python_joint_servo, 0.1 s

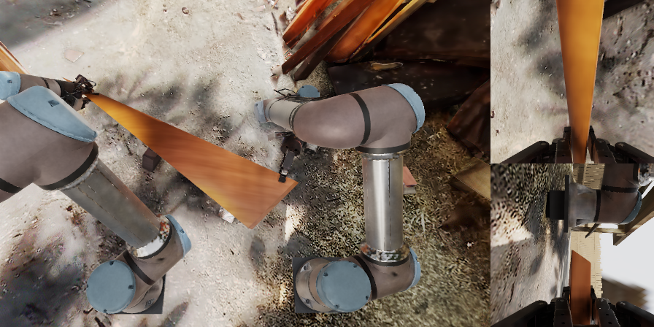R joints -74 -140 -91 -129 124 -91, 332 -172 140, -95 32 0, -1 -3 100, 25. L joints -46 -116 -109 -34 58 -16, 630 505 180, 49 -26 -83, -69 47 -55, 23. Camera 17 -4 1076, 37 -4 -93, 0 -100 5
right.servo_j([-1.299, -2.452, -1.594, -2.245, 2.156, -1.591])
right.gripper.move(0.025)
left.servo_j([-0.802, -2.031, -1.895, -0.590, 1.019, -0.273])
left.gripper.move(0.023)

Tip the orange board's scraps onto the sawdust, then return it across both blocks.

right.servo_j([-1.280, -2.483, -1.589, -2.233, 2.177, -1.590])
right.gripper.move(0.000)
left.servo_j([-0.799, -2.081, -1.864, -0.604, 1.032, -0.257])
left.gripper.move(0.000)
